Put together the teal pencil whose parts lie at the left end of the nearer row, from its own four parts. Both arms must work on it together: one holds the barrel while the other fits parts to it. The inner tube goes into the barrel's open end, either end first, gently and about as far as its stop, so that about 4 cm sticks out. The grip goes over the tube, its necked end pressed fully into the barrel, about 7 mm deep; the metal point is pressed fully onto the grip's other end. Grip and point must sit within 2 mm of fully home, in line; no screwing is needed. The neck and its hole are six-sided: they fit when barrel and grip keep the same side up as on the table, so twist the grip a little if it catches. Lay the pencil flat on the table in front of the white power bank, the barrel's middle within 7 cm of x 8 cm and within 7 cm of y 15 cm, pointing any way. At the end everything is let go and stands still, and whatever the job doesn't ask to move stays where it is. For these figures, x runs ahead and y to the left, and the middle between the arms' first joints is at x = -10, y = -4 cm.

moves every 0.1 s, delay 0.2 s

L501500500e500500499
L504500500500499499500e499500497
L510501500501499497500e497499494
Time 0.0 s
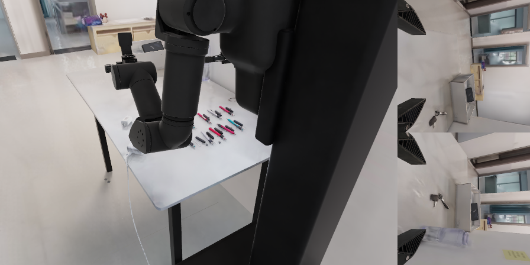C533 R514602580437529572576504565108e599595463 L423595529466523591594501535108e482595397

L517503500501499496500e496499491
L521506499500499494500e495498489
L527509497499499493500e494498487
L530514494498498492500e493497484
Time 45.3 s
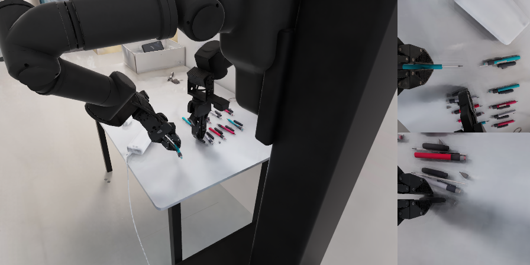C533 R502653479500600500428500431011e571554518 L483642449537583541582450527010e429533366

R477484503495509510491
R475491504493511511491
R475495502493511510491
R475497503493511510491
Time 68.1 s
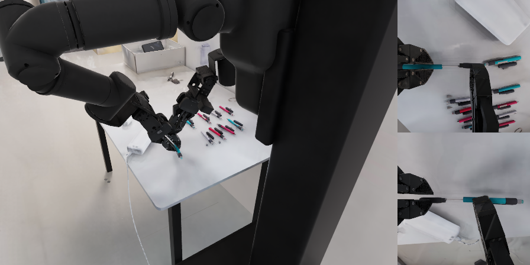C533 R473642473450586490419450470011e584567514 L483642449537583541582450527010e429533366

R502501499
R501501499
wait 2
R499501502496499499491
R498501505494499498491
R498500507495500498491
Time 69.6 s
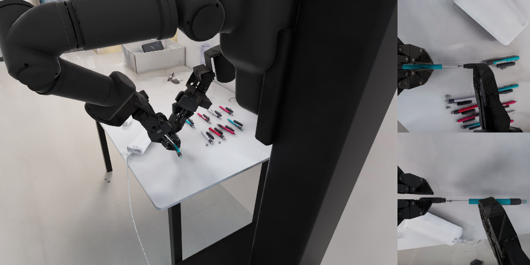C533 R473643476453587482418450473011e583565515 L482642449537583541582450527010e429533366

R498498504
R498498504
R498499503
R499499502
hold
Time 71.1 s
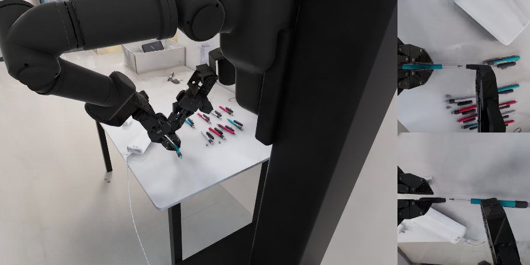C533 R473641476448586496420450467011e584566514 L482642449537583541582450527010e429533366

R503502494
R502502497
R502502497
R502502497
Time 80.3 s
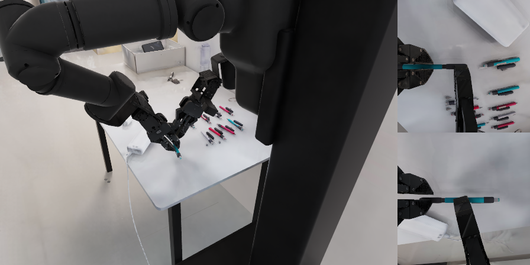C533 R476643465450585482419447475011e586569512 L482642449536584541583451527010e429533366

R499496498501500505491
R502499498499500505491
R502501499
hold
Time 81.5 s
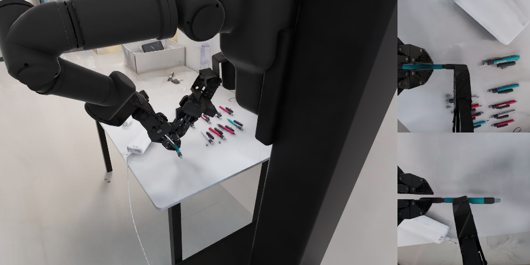C533 R477642465451586488418450473011e586569512 L483642449537583541582450527010e429533366

R501497500498500507491
R500498499500500498491
R500500499503499487491
R495498499500498494491 L498501501
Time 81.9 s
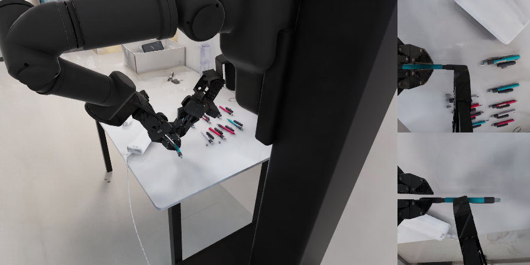C533 R478642465449585487419447474011e588569512 L483642449537583541582450527010e429533366

R495499500497498505491 L498500502
R498500501498499505491 L499500502
hold
hold
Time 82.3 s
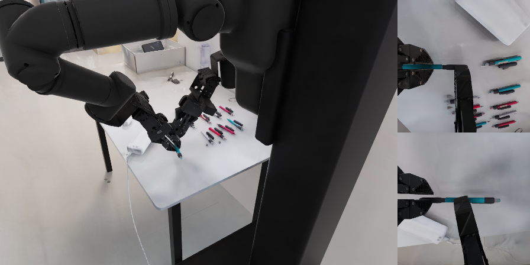C533 R477642465453587485418450473011e585569512 L483642449537584541582450527010e429533366

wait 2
R499501500498500499491
R499503500496500498491
R499502500497500499491
R500502500
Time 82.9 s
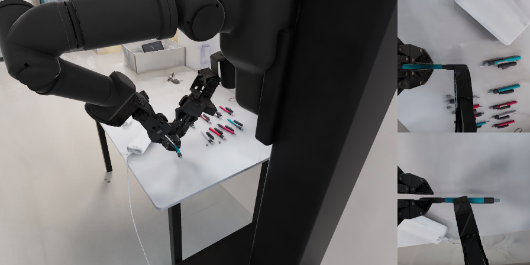C533 R477642465453587483417450474011e585569512 L483642449537584541582450527010e429533366

R500502500499501503491
R500502500498501506491
R502502499501500498491 L502499500
R503501499505499488491 L502499499
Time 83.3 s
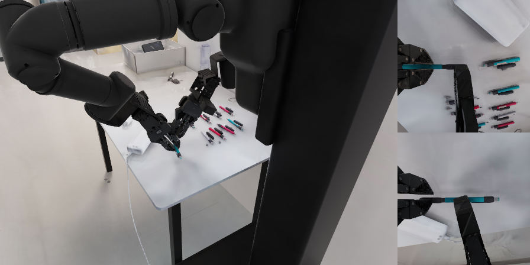C533 R476643465449584481419446476011e585569512 L482642449536584541583451527010e429533366

R500499499504500495491
R499498499501500505491
R502500498500500504491
R502500499
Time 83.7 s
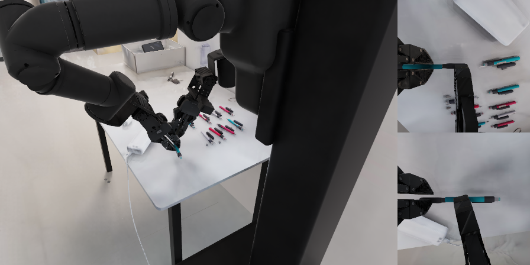C533 R476642465454588485416452473011e583568512 L482642449537583541582450527010e429533366

hold
hold
R502500499500502500491
R503500500500504500491
R503500500
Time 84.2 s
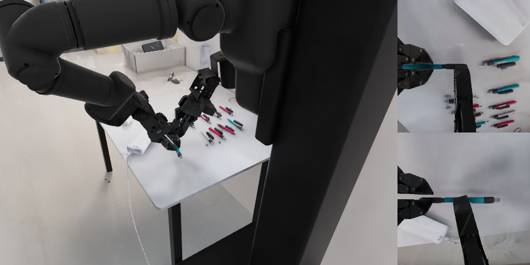C533 R476642465452587485417450474011e585569512 L482642449537583541582450527010e429533366

R503500500
R502501500499500503491
R502501500498500507491
R502501500500499498491
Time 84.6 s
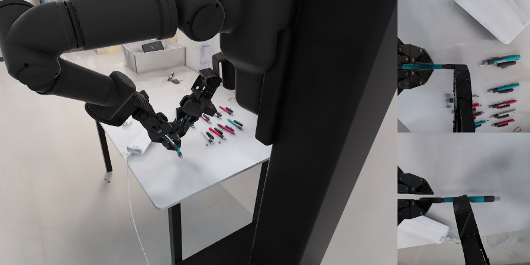C533 R477642465451586486417449476011e586569511 L483642449537583541582450527010e429533366

R502501500504498487491
R497499500502498494491 L498500501
R495499500499498505491 L498500502
R499501501499499504491
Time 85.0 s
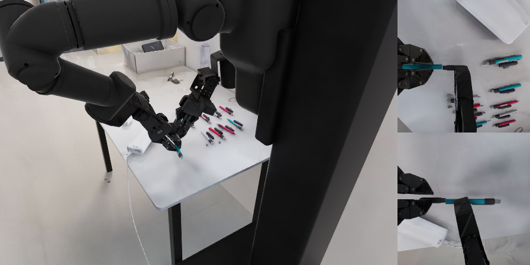C533 R478642465455588486415453474011e584569512 L483642449537583541582450527010e429533366

R500501500
hold
hold
R500501500499500499491
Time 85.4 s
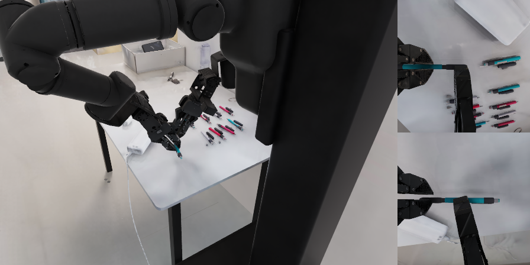C533 R477642465452587485418450473011e585569512 L482642449537583541582450527010e429533366

R500502500497500499491
R499502500497500499491
hold
hold
R500501500
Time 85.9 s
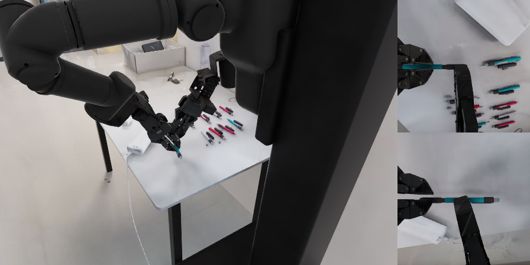C533 R477643465453587482417450474011e585569512 L482642449537584541582450527010e429533366

hold
hold
R500501500
R500502500
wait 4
R501500500
R501500500501500500491
R501499500502500502491
R501499499502500503491
R501499499502500500491
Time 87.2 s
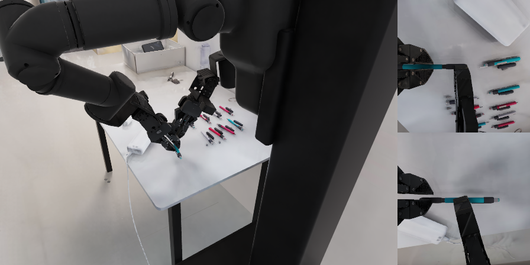C533 R476643465453586483418450474011e585569512 L482642449536584541583451527010e429533366

R501499499502500497491
R500498498
R500498497500500501491
R500498498
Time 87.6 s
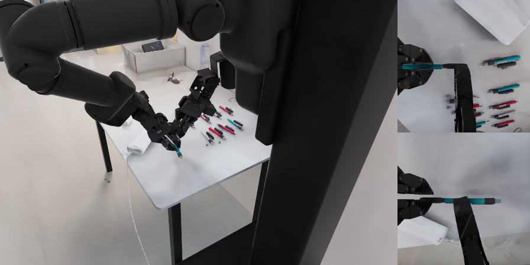C533 R477643465453587486417451473011e585569512 L482642449537583541582450527010e429533366

R500498498
hold
hold
hold
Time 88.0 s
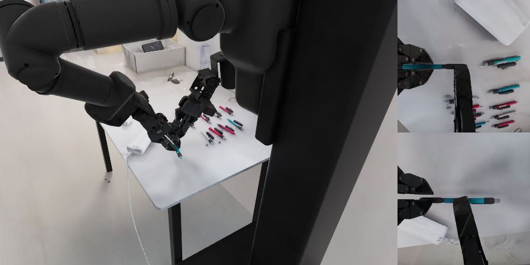C533 R477643465453587486417451473011e585569512 L482642449537583541582450527010e429533366

R500499499501500501491
R500498499502500502491
R500498499502500501491
R500498499502500501491
R500498499
R500498499
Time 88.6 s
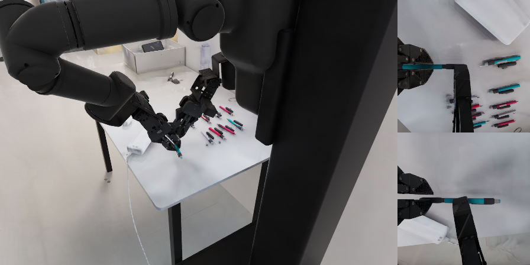C533 R477642465452587488418450472011e585569512 L483642449537583541582450527010e429533366

R500498499
R499498499
R499498499
R499498499
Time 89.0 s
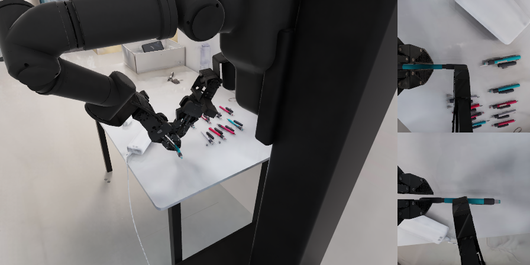C533 R477642465451587488418450472011e585569512 L483642449537583541582450527010e429533366

R499498499
R499498499
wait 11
R499498500
R499498500
R499498500
R499498500
R499497500
R499497500
R499498500
R499498500
R499498500
R499498500
R499498500
R499498500
R498498500
R498498500
R499498500
R499498500
R499498500
R499498500
R499498500
R499498500500500502491
R499499500499500503491
R498499499499500504491 L498501500
R499500499499500504491
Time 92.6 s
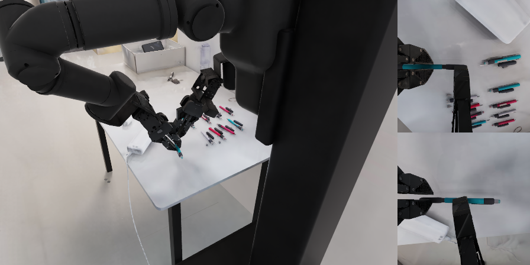C533 R477642465450586489419449472011e586569512 L483642449537583541582450527010e429533366

R499500499498500504491
R499500499498500504491
R500500499499500504491
R500500499499499504491
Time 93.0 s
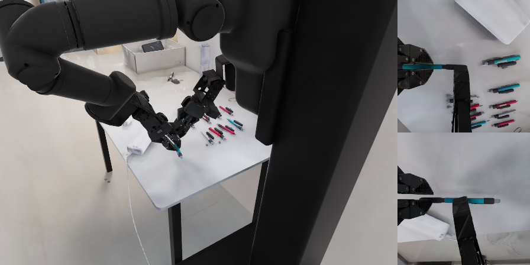C533 R477642465447584487421445473010e588570512 L483642449537583541582450527010e429533366

R500500499499499503491
hold
hold
hold
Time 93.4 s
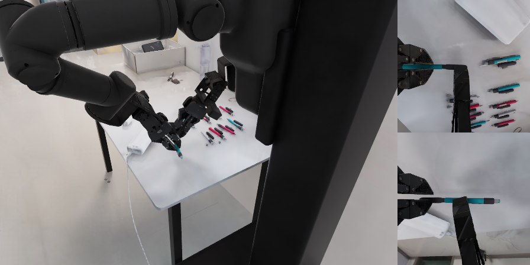C533 R477642465444581486423442473010e590570512 L483642449537583541582450527010e429533366

R500500499501500498491
R500500499502500495491
R499500499502500494491
R499500500502500494491
R499500500502500495491
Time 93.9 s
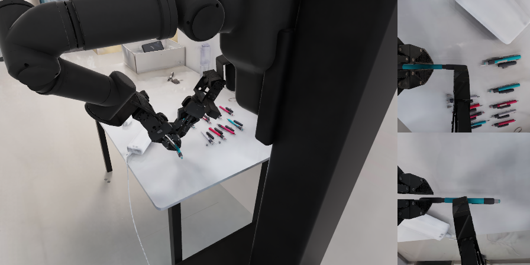C533 R477642465448584488420446472011e588570512 L483642449537583541582450527010e429533366

R499500500501500496491
R499500500501500496491
R499500500501500496491
R498500500501500496491 L498501500
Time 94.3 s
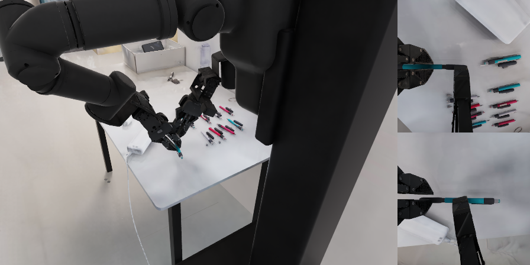C533 R477641465454588490416453471011e583569512 L483642449537583541582450527010e429533366

R498500500501500495491 L498501500
R498500500501500496491 L498501500
R498500500501500497491 L498501500
L498501500
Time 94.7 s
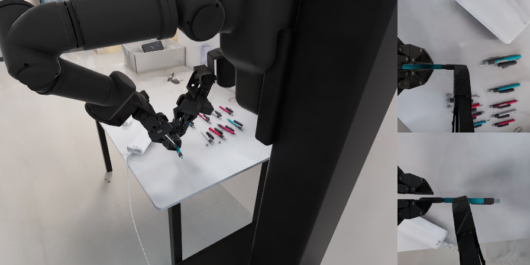C533 R477641465461592491413460470011e579568511 L483642449537583541582450527010e429533366

L498501500
hold
hold
hold
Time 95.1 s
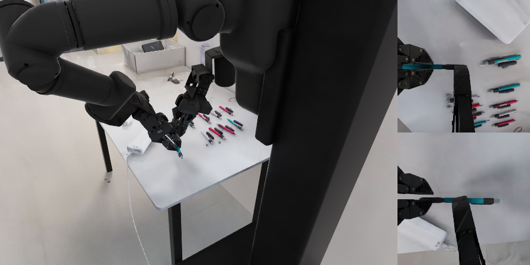C533 R477641465463592492412462470011e578568511 L483642449537583541582450527010e429533366

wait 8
R499501500499501502491
R499501500498501504491
R499501500498500505491
R500502499497500504491
R500502499498500501491
R500502500499500497491
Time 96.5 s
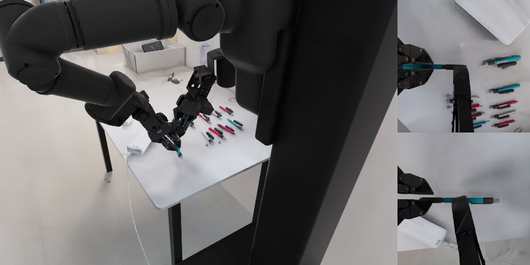C533 R477642464458590489414457471011e580568511 L483642449537583541582450527010e429533366

R500502501499500499491
R499502501498500502491
R500502501
R500502502
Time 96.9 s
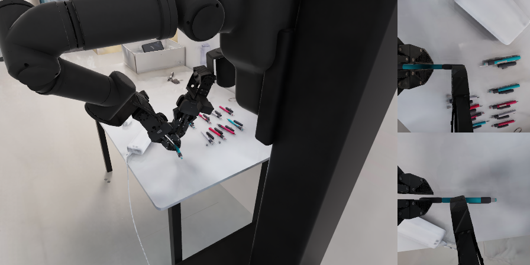C533 R477642463459590487414457471011e580568511 L482642449537583541582450527010e429533366

R500502503
R500502503
R500501503
R500501503
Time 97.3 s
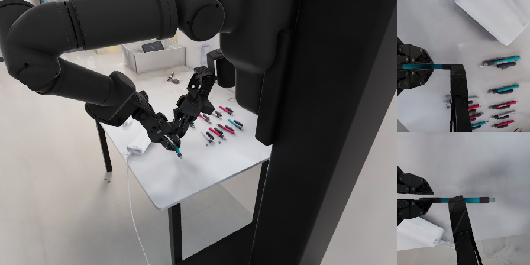C533 R477642463459590486415456472011e581569511 L482642449537583541582450527010e429533366

R500501503
R500501502
R500501502
R500501502
R500501502
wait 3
R501501500
R501501498
R501501497
R502501496500500501491
R502501496501500499491
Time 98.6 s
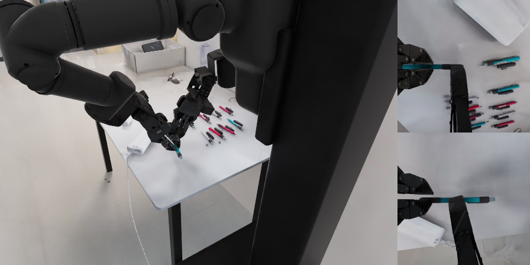C533 R477642463458590486415456472011e581569511 L482642449537584541582450527010e429533366

R503501495501500496491
R502501496500499498491
R501500496
R501500498
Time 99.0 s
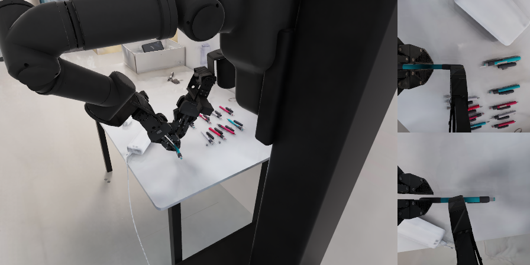C533 R477642463459591488414458473011e580569511 L482642449537584541583450527010e429533366

R501500499
hold
hold
hold
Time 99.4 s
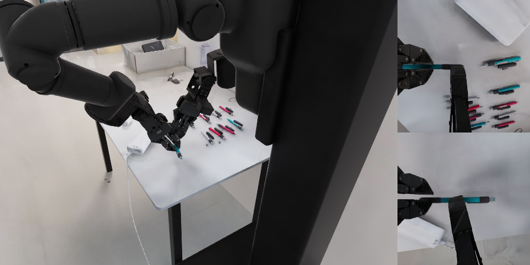C533 R477642463459590487414457472011e580569511 L482642449537584541583450527010e429533366

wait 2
R501500499500500501535
R501500499500500501535
R501501499500500500528
R499500502500500500512 L500502497
R499500502 L500502498
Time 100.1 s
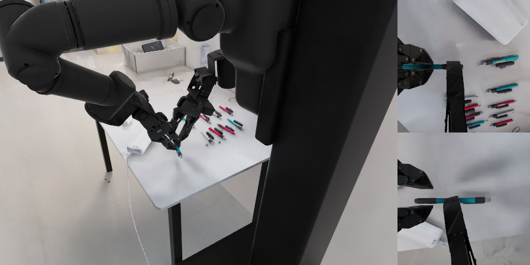C533 R478642462459590487414457472037e581569511 L482641450537583542582450527010e429533366

R499499502 L500502498
R498499502 L500501498
R498499502
R505491504501502499500
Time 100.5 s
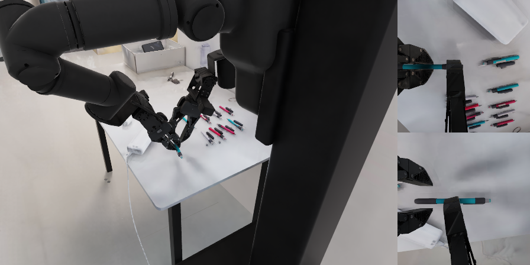C533 R478643462459590486414457472044e581569511 L483642450537583541582450527010e429533366

R513484505500504498500
R520488505500508494500
R526497507500513490500
R528503502499514489500
